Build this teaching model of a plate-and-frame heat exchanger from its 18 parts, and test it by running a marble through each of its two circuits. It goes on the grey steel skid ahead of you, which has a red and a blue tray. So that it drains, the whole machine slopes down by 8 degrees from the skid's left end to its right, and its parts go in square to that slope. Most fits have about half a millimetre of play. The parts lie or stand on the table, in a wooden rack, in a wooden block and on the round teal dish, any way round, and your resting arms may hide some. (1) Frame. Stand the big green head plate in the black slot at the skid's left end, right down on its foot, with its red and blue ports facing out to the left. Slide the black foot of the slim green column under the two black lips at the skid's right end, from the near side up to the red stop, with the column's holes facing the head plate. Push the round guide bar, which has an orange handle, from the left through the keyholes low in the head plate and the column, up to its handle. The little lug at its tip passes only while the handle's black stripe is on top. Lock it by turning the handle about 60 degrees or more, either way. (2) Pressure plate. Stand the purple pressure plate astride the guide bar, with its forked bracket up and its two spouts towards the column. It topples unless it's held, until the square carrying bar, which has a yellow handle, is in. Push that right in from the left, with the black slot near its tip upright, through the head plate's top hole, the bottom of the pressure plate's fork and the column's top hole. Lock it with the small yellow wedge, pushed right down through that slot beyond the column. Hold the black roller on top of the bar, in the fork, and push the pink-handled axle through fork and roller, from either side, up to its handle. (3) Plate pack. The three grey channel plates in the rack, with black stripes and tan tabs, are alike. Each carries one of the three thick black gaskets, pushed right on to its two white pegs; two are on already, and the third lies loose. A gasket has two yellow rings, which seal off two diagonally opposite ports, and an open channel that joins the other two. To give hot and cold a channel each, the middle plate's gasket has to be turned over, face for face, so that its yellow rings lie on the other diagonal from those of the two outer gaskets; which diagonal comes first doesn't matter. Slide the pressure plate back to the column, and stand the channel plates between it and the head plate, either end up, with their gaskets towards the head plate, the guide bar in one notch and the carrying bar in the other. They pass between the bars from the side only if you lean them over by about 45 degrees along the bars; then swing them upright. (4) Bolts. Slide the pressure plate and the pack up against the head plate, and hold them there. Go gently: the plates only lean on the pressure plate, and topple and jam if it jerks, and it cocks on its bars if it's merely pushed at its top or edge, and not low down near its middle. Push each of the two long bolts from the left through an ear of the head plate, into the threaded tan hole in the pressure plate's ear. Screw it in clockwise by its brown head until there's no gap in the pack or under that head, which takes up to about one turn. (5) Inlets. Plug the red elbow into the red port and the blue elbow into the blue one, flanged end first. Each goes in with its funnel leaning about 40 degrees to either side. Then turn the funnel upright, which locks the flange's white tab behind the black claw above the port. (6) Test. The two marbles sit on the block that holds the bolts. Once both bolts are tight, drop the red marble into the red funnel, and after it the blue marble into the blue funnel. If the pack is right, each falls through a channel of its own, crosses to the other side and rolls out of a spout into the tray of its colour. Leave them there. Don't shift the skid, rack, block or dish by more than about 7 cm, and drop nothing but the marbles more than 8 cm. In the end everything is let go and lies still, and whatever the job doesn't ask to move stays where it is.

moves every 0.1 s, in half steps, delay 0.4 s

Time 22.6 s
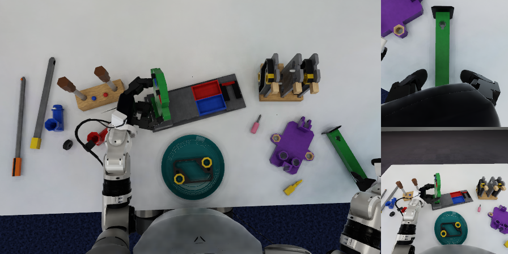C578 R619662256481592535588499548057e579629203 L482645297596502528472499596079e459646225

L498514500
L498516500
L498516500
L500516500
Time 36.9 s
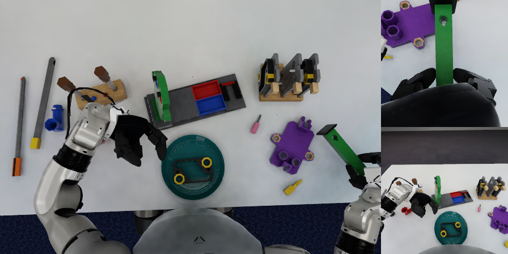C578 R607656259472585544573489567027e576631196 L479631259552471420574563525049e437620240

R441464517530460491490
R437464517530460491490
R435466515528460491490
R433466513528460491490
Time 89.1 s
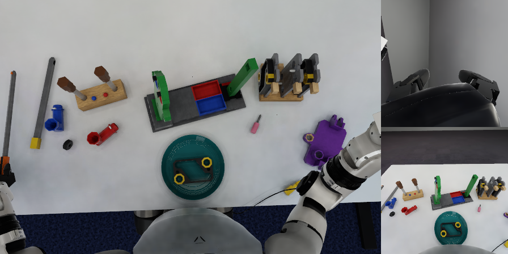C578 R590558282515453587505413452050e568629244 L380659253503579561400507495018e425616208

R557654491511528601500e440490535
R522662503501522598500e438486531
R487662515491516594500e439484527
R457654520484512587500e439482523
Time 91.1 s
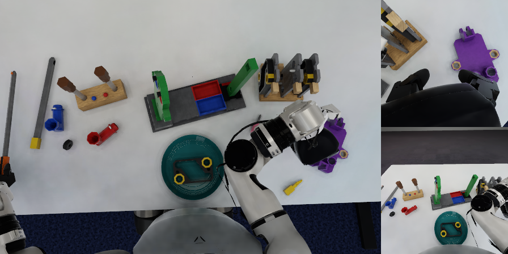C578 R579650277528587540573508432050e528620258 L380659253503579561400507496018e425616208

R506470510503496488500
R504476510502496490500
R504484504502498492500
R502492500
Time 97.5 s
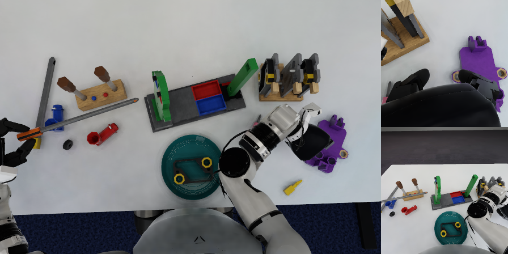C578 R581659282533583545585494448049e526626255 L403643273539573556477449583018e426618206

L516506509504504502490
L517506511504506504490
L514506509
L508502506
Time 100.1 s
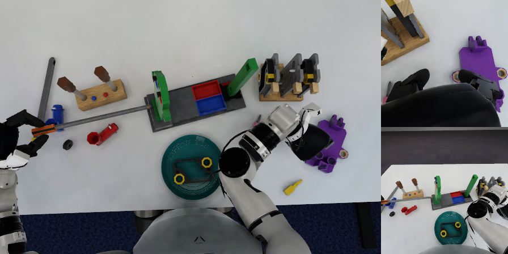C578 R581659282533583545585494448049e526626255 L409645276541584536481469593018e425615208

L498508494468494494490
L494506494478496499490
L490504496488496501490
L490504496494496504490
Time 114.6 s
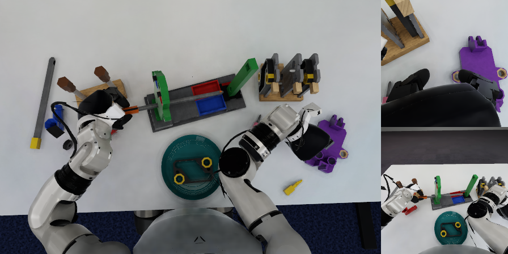C578 R581659282533583545585494448049e526626255 L459652291550586510475504597018e434623233

L508502502
L506502500
hold
hold
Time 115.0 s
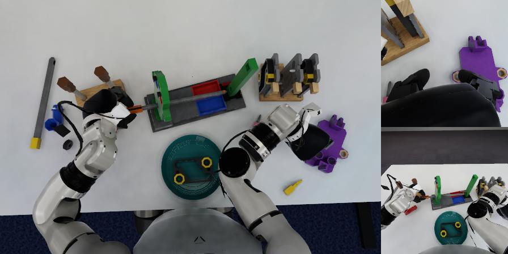C578 R581659282533583545585494448049e526626255 L461652292549586510475503597018e435623234

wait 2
L502500500
L504500498
L504500498500496500490
L504498496
L504498498500496500490
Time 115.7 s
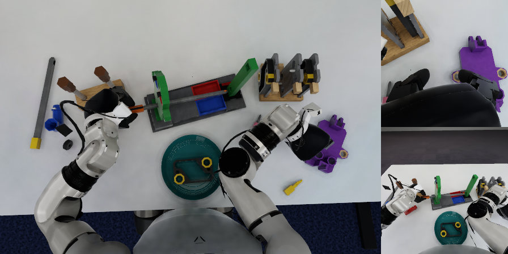C578 R581659282533583545585494448049e526626255 L462652292549587510475503597018e435624235

L502498498
hold
hold
hold
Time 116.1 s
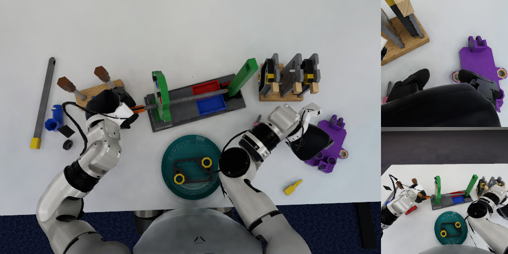C578 R581659282533583545585494448049e526626255 L463653292548587511473503596018e436624235

hold
L502498500500498500490
hold
L504500500
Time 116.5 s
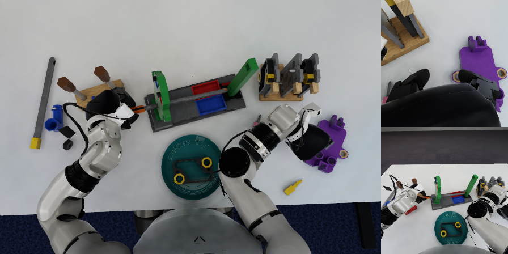C578 R581659282533583545585494448049e526626255 L463653291548587511472503596018e436624235

hold
hold
hold
hold
hold
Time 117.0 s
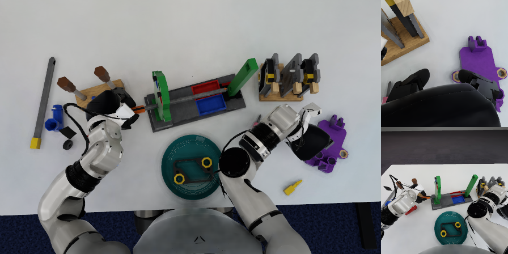C578 R581659282533583545585494448049e526626255 L463653291548587512471503596018e436625235

hold
hold
L502500502
L502502502500502498490
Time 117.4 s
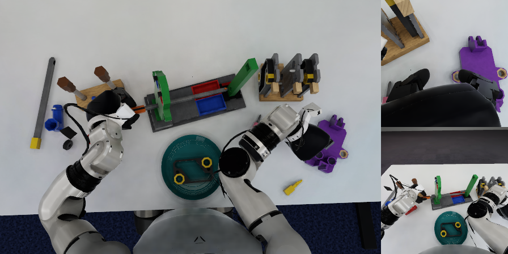C578 R581659282533583545585494448049e526626255 L463652291548587512471503596018e437625236

hold
hold
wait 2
L500502500
L502502500
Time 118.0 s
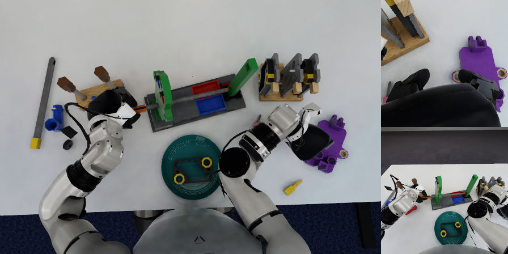C578 R581659282533583545585494448049e526626255 L464652292548587512472503596018e437625236

L506502502
L512502503
L516502505
L500500500
L500500500500500500490
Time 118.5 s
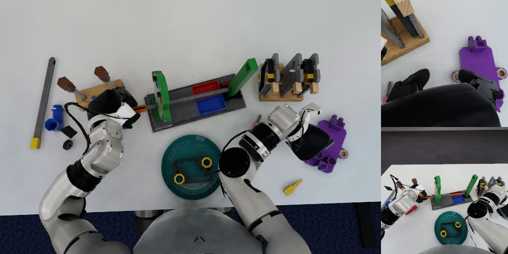C578 R581659282533583545585494448049e526626255 L464653292549587511472503596018e437625236

hold
hold
hold
hold
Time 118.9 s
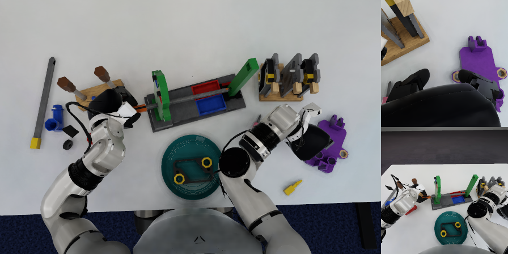C578 R581659282533583545585494448049e526626255 L464653292548587512471503596018e437625236

L500500500
L498498500
L494498498
L494498498
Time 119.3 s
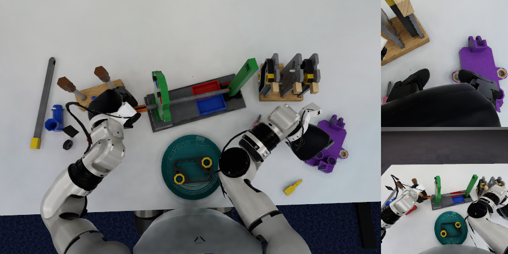C578 R581659282533583545585494448049e526626255 L464653292548587512471503596018e437625236

L494498498
hold
hold
hold
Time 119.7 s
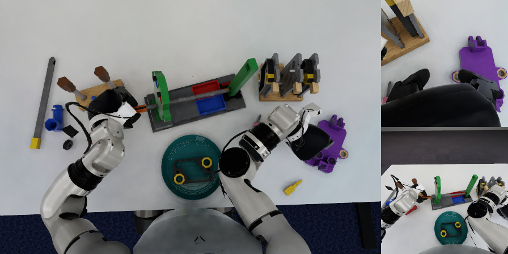C578 R581659282533583545585494448049e526626255 L463653292548587512471503596018e437625236

hold
hold
hold
L502500500
hold
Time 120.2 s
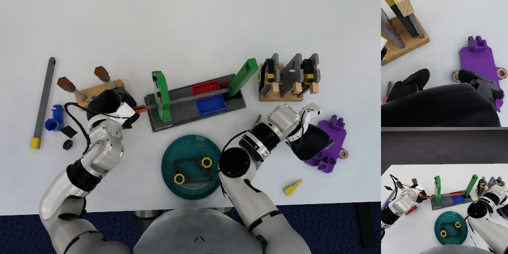C578 R581659282533583545585494448049e526626255 L463653292548587512471503596018e437625236

L506500502
L512502503
L516502505
L516502505
L516504505
L518504505
L516504507
L516502507
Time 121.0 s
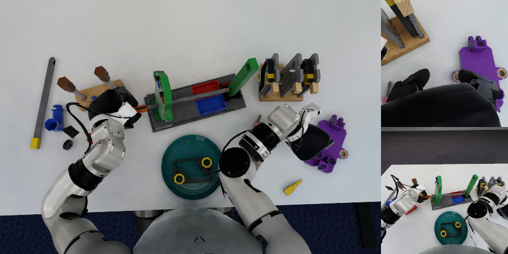C578 R581659282533583545585494448049e526626255 L464653292548587512471504595018e438625237

L514502507
L512502505
L510502504
L508502504
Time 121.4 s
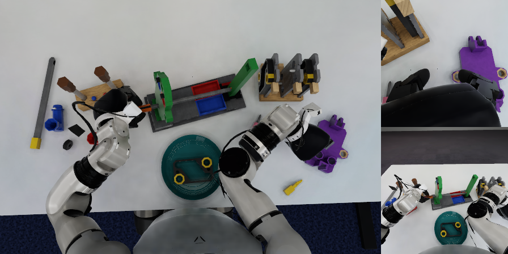C578 R581659282533583545585494448049e526626255 L467653293549586511471504596018e439626238

L506502504
L502500504
L502500502
hold
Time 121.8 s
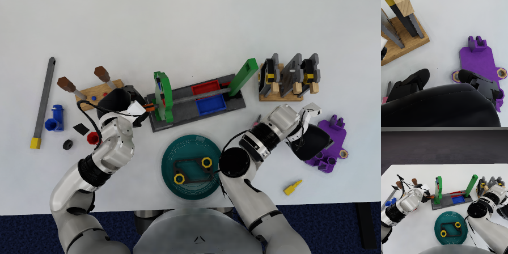C578 R581659282533583545585494448049e526626255 L469653293549586511471504596018e441626239

hold
L504500502
L508502504
L510502504
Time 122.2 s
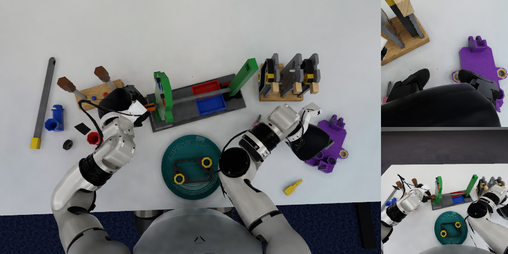C578 R581659282533583545585494448049e526626255 L470653293549586511471504596018e441626240

L510502504
L510502504
L508502502
L506500502
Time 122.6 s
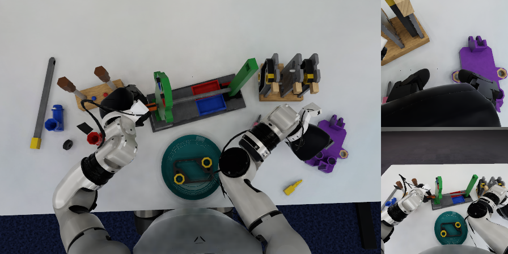C578 R581659282533583545585494448049e526626255 L471654294548587511471504596018e442627240

L504500502
L504500502
L500500500
hold
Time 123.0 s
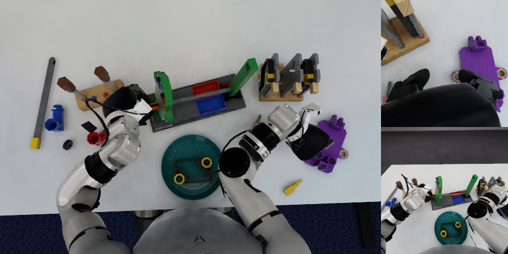C578 R581659282533583545585494448049e526626255 L472654294548587511471504596018e443627241

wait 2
L500500500506500500490
L500500500510502500490
L500500498522502501490
L502500498532504502490
L502498498540506502490
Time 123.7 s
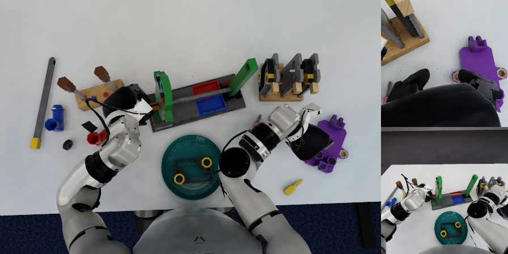C578 R581659282533583545585494448049e526626255 L472654294548587512471503596018e443627241

L504498498542508502490
L504496498544510504490
L504498498544510504490
L504498496544512504490
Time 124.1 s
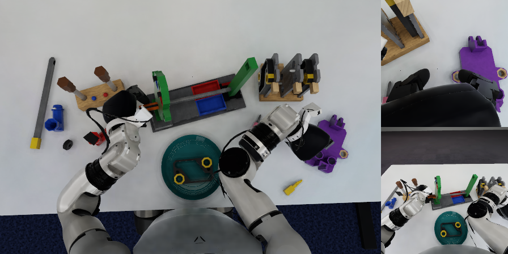C578 R581659282533583545585494448049e526626255 L472654294547585524472488595018e442630236

L504498498544512504490
L504500498544512506490
L504500498544512506490
L504500496544512508490
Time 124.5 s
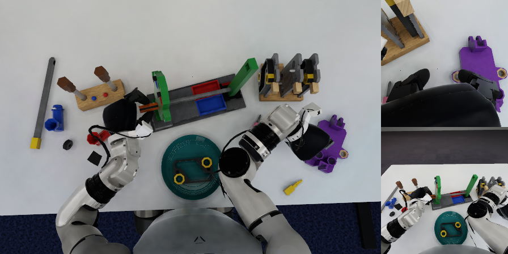C578 R581659282533583545585494448049e526626255 L471655294546576546478460589018e440635228

L504502496544512508490
L504502496544510510490
L504504496542510510490
L504506494539508512490
